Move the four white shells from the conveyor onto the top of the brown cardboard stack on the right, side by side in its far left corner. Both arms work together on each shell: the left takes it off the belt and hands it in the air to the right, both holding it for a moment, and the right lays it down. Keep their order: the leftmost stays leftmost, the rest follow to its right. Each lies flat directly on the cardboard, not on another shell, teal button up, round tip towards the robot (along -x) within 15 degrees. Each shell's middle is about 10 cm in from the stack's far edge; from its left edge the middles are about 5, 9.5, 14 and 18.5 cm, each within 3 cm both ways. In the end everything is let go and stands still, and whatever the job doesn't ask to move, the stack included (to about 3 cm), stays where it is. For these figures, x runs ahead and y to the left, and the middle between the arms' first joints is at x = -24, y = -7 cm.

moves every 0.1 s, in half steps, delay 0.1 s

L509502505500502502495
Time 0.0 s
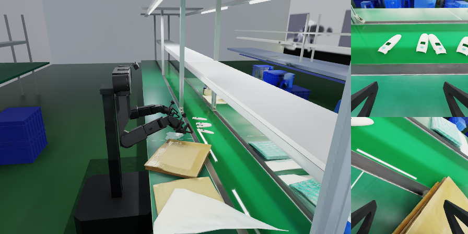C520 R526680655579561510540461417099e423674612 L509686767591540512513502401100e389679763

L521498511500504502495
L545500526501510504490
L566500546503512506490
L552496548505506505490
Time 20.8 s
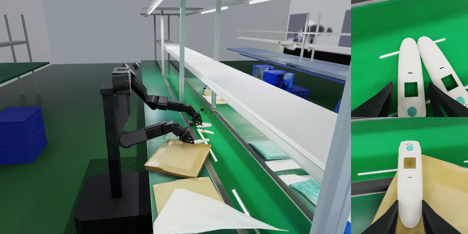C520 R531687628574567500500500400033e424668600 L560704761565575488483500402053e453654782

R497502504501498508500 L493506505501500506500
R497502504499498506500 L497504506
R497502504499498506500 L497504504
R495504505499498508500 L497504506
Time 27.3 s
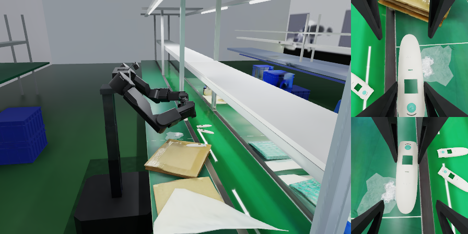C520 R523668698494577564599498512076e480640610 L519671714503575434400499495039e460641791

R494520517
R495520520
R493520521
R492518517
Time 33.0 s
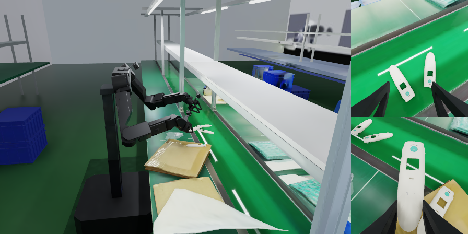C520 R528672640563565542558496419035e431651581 L556670742575563480471505404063e450657782

R502510426505536495500e448522509 L524588515495462505500
R502518428505536495500e451528517 L523588511495462507500
R500524441507534495500 L519584509495464505500
R495522461504522499500 L508566501497478506500
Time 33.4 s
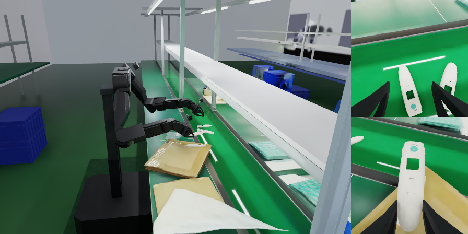C520 R530674626575561527536496407035e423654582 L563681746579561500499502400063e451660773

R497524465504522501500 L502562500497482506500
R499528464504526499500 L505556507498478502500
R496532469504524501500 L502558500497478506500
R493536479504518503500 L499552492497486506500
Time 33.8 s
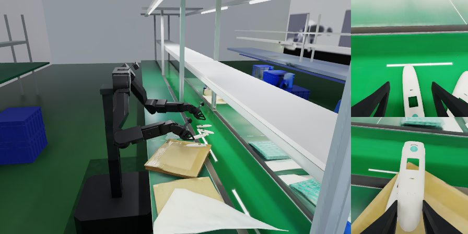C520 R530677620579559517523498403035e420658586 L564690748578561511513500401063e453661766

R496526483502514500500 L501538492497492504500
R496524485502512502500 L500530500499492504500
R494526487502510502500 L500526498500492502500
R496524485500510502500 L501524492
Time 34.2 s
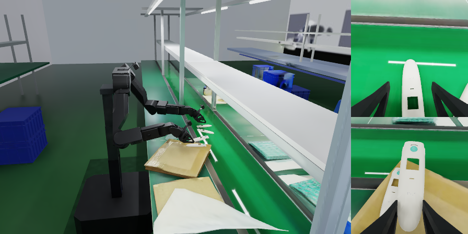C520 R531679619581558513516499401035e418661588 L565694749577561515519500402063e454661763

R494520487500508502500 L499518490500498502500
R493520493502508502500 L499518494500496502500
R493522493500510502500 L499518494
R493520495500506502500 L497518490
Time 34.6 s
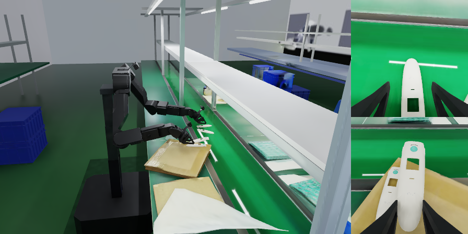C520 R531681618581558509512499401035e418662590 L565696749577561517521499402063e454661761

R492516497 L497514492
R493514493 L497510494
R493514493 L497508494
R493514493 L497508492
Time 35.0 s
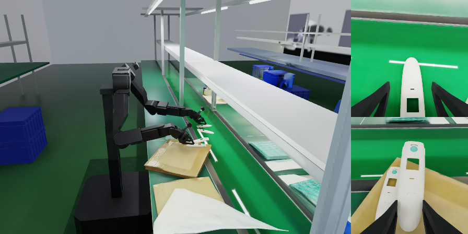C520 R531682618581558508510499401035e418663591 L565697749577561517522500402063e454661760

R495510495 L499508492
R499504496 L499508494
L499504496
hold
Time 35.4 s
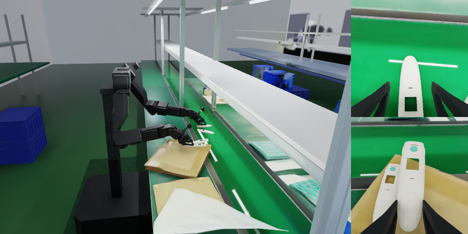C520 R530683617581559507510499400035e417663591 L565698748577562517522499402063e455661760

hold
hold
R492510501501500508500 L492510497499498508500
R486520500500500516500 L486518496496500514500
R484520500498500516500 L485518494496500516500
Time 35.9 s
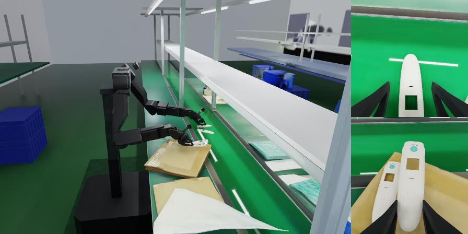C520 R529685617578563507510499400035e417663591 L563700747574565516522500402063e455661760

R484518500498500514500 L486516498496500514500
R486514500498498514500 L490512497497500510500
R487514504498498512500 L490510499499500508500
R492508503497498508500 L492508499499500508500
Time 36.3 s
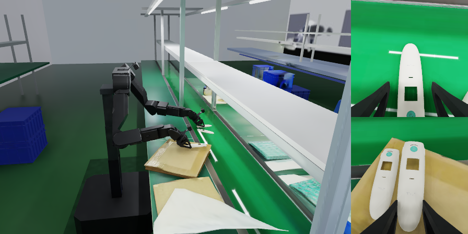C520 R526688617572569506509500400035e417663591 L561702747569571515522500402063e455661760

R492506501497498508500 L492508497499500508500
R490508499497498510500 L492508499499500508500
R490506499497496510500 L492508497499502508500e506492513
R496502499497496506500 L494506499e506492513
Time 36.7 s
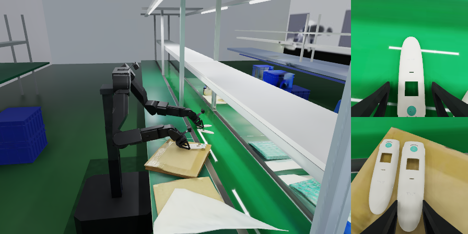C520 R524691617567574506509501400035e417662591 L559704746564575514524498403064e455661760

R500498498 L495506503
L494508515
L496506516
L496506516
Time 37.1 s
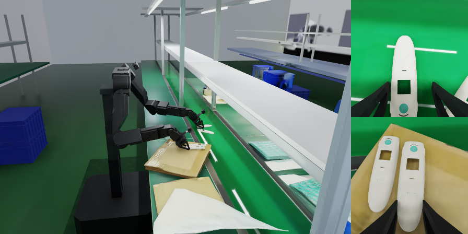C520 R523691617566575506509500400035e417662590 L559704744564576513521499402064e456660760

L496506516
L497504510
L497504506
L497504506
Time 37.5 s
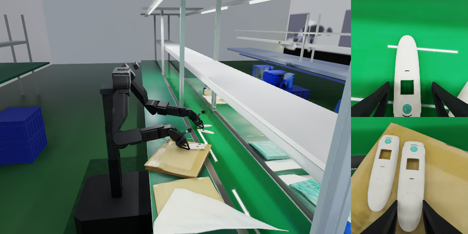C520 R523691616566575506510499400035e417661589 L559704745564576513521499402064e456660761

L497504506
L497502506
L499502506
L499500504
hold
L501500494
L501500494
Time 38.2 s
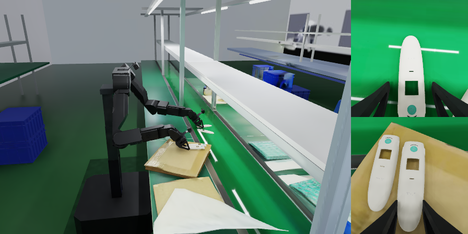C520 R523691616566575506510499400035e417661589 L559704747564576514522500402064e456660762

L501500494
L499502494
L501500494
L501500494
L501500496
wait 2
R500498500500500500514 L500502500500500500495
R500498500500500500512 L500502500500500500495
R500498500500500498508 L498502498500500500490
L498502498500500500490
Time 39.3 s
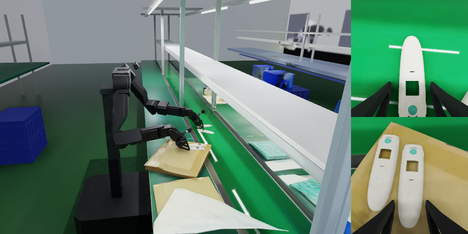C520 R523691616566575506510499400045e417661589 L559704747564575515522500403056e456660762

L500500498500500500490
L501500496498500500490
L501500496498500500490
L498500498500500500490
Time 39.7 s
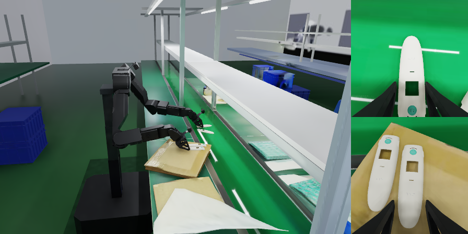C520 R523691616566575506510499400045e417661589 L559704747564575515522500403042e456660762

L499500496500500500490
L499500496500500500495
L499500496500500500495
R512490502501500490500 L508486497499500494495
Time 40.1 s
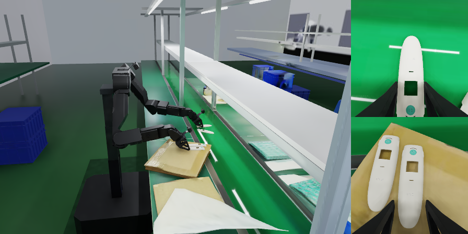C520 R523691616566575506510499400045e417661589 L559704747564575515523500403039e456660762

R522478503503500480500 L517470496500500488505
R530468504504500472500 L529448498501500478500
R534460503504502468500 L539428497502500468500
R517466506502500482500 L525416491499506478500
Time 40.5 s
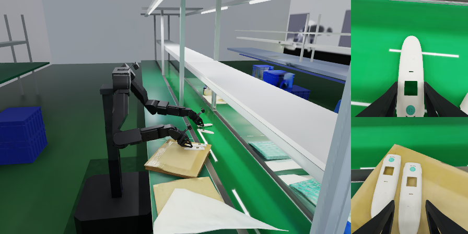C520 R529684617579561508510499401045e417661589 L563700747571568516522499403039e455660762

R504470513501496496500 L506414489499512490500
R501456524498486500532 L494400487501524490500
R502438541496474497532 L482400496505532493500
R505426553495468495520 L470414496505536493500
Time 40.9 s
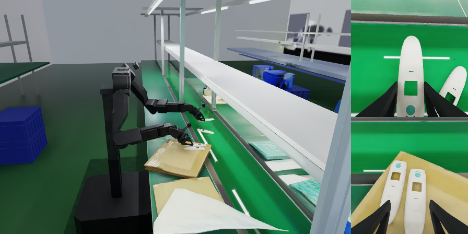C520 R529679621577562514519500402073e419661589 L562685743573568504507498400039e454660767

R501430563494464497500 L464424481503538492500
R497440576496462499500 L459438476505538495500
R498446572494464499500 L459446474505538497500
R500462546496478497500 L473462488503522496500
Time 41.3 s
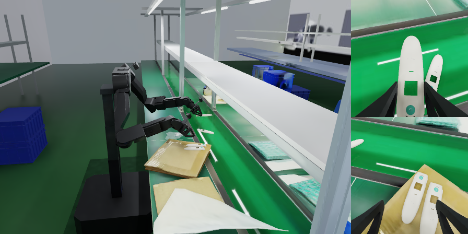C520 R528669633571563531542497409076e425656585 L555675737571568484480499402039e451658777

R497470548496476499500 L473470490503522494500
R493476562495468503500 L465476479502534498500
R500472573494462499500 L458480482505538497500
R501478567494464499500 L460486486506536497500
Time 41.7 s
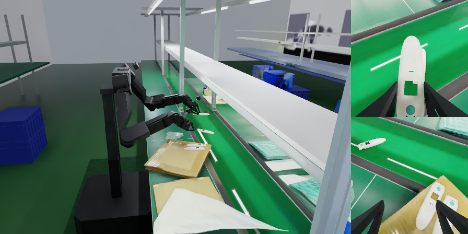C520 R527664645563564543560495420076e433653584 L549671733566568470459499409039e449657783

R495494566494466503500 L458488480504538499500
R499504563493466505500 L459488476504540499500
R499504563495466505500 L462486481506538497500
R501504563495468505500 L464482481506536497500
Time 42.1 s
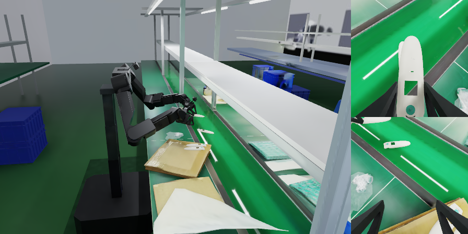C520 R525662659549568555578494438076e443651585 L539673727554571453435499424039e448654789

R501506565495466505500 L469476479505538497500
R500506573495466505500 L471478480505538497500
R502506575495466505500 L472484486505536497500
R498504574497464506500 L469490488504536499500
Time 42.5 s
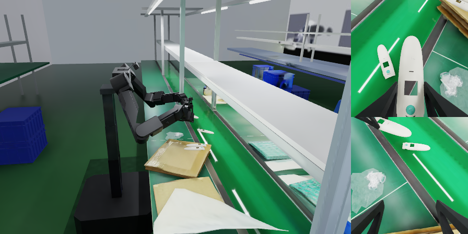C520 R524663671532571562591494460076e454648590 L531670720538570440416500446039e450650792

R502504573497466506500 L471496490506534501500
R502506571495468507500 L473494488506536501500
R501506569495466507500 L479492491506536499500
R499504564495466505500 L484494496506532499500
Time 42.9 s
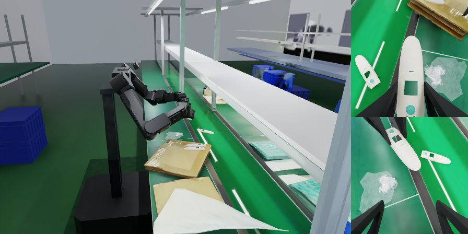C520 R522663685513574566599496485076e466645597 L523670715520572433404500472039e454646793

R503506551495468505500 L488496496504526501500
R502508545495470505500 L491496495504522501500
R505518539495476505500 L496494497504514501500
R503526537495482503500e537480535 L503492496502510498500
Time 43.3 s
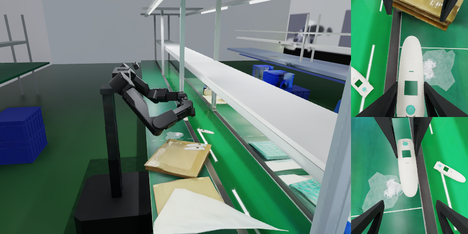C520 R522664693497576565600497507076e475641605 L520671715508574433401499487039e457641793

R503522525497490504500e523486521 L503490494500506498500
R502522516496496501500 L505490495
R504520517 L503488490
R499520524500496502500 L505488493
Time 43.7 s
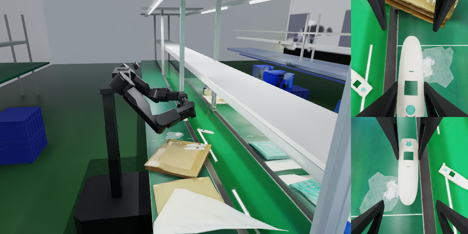C520 R522667696494577564599499511076e479640608 L519671715506575434401499489039e458640793

R497518522 L505488493
R500520516 L505490495
R498518514 L503494496
R496518516
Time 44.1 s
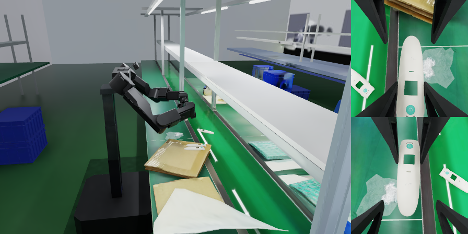C520 R522669699493576564599499512076e479641610 L520670714507574434401500490039e459640793

R494520517
R494518513
R497512508
R497508506
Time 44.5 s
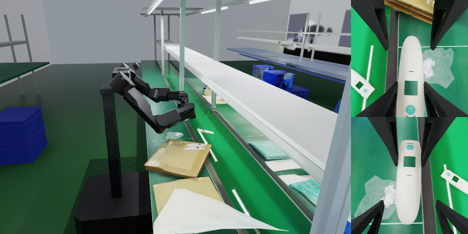C520 R522670701493576564599499513076e479642612 L520670714507574434401500490039e459640793

R499508506
R497508506
R497508506
R497506506
R500504502
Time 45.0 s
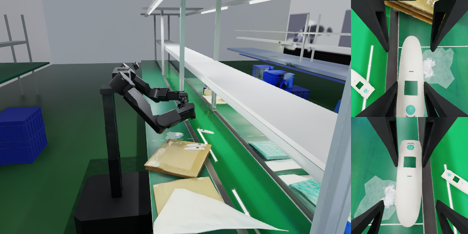C520 R522671701492576564599499513076e479642612 L520670714507574434401500490039e459640793

hold
hold
hold
R500500500500500500460
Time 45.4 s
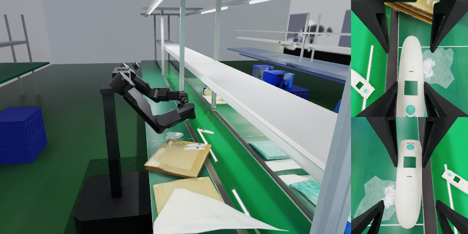C520 R522671701492576564599500513076e479642613 L520670714507574434401500490039e459640793

R500500500500500500460
R500502500500500500460
R500500500500500500460
R500500500500500500467
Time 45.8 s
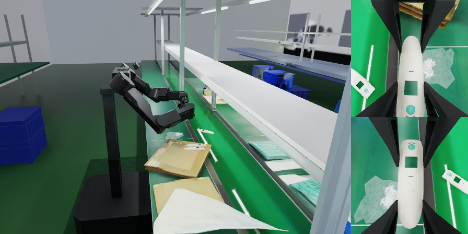C520 R522671701492576564599500513034e479642613 L520670714507575434401500489039e459640793

R500500500500500500467
R500500500500500500467
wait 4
R500500500500500500505 L498500500500500500526
L498500500500500500526
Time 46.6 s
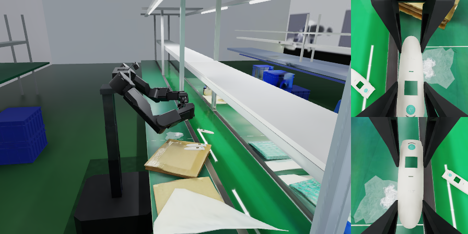C520 R521671701492576564599500513034e479642613 L520670714507575434401500490046e459640793

L500500500500500500518
hold
hold
hold
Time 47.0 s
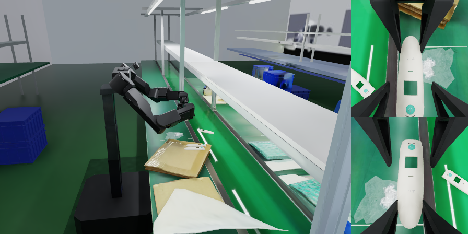C520 R521671701492576564599500513034e479642613 L520670714507574434401500490063e459640793

hold
L499494506
L499488510
R501500494 L501480522500498498500
R500500486 L504470533500496498500
R503500466500510500500 L519474537501486496500
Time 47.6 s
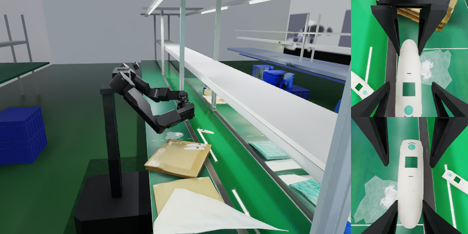C520 R521671701492576564599499513034e478643611 L519667714505573432401498490063e459639794

R503500450502516498500 L537484535501476494500
R500498425503526496500 L552502521497470494500
R504490416503534492500 L559516510495466495500
R498484443503520492500 L534522505494478501500
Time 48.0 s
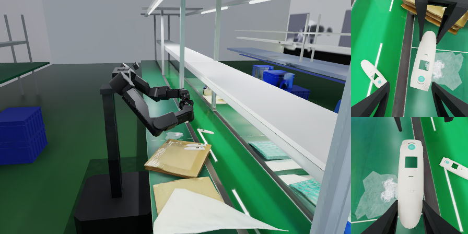C520 R522674690503576565600500496034e472645604 L530664720523572435405504470063e459639794

R495484447503518492500 L531538494494480503500
R502482440505528493500 L550546501494470501500
R496486443505522495500 L542542506495474503500
R495494433501522494500 L538548501495478503500
